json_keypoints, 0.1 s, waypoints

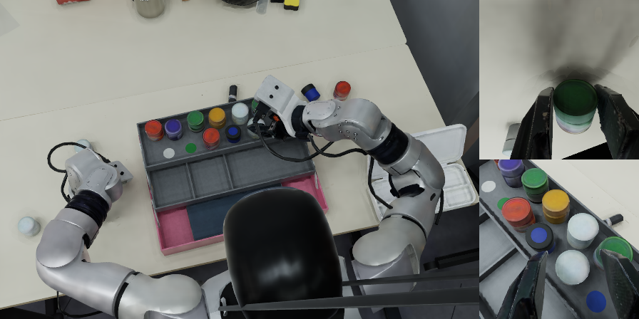R 339 -46 139, 48 59 -65, 77 -63 1, 42. L 255 308 19, -15 21 -97, -84 -55 0, 32. Camera -66 72 950, 37 -8 -92, -20 -98 0
{"right": {"points": [280.5, -116.0, 216.5, 314.7, -26.2, 138.3, 362.6, -65.3, 138.7]}, "left": {"points": [272.8, 281.8, 135.3, 233.5, 293.3, 19.5, 277.1, 321.8, 19.3]}}

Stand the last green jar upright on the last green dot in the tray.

{"right": {"points": [287.5, -139.8, 227.8, 326.3, -53.0, 148.1, 371.6, -96.8, 147.3]}, "left": {"points": [273.8, 277.9, 156.4, 238.7, 292.1, 40.6, 274.2, 314.9, 40.4]}}
